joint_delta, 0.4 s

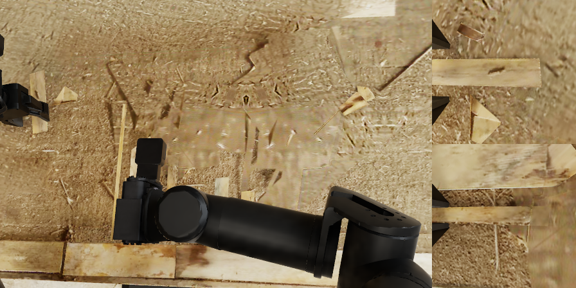R joints -26 -24 82 -103 -113 11 -83, 186 15 21, 0 0 -100, -1 -100 0, 18. L joints -49 52 -73 -72 123 50 47, 398 329 32, 0 1 -100, 18 -98 0, 56. Camera 137 -194 853, 23 14 -96, 3 -99 -13

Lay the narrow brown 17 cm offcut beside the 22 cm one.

R476501534506485481513512 L500500501500499500499499
